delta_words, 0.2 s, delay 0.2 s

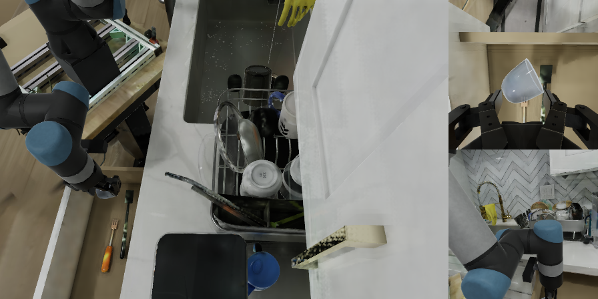R -341 780 272, 0 100 -1, 100 0 -3, 55. Camera 951, 0 89 46, 100 1 0

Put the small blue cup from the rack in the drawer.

R left 1 down 64 away 4 tipaway 1 close 40
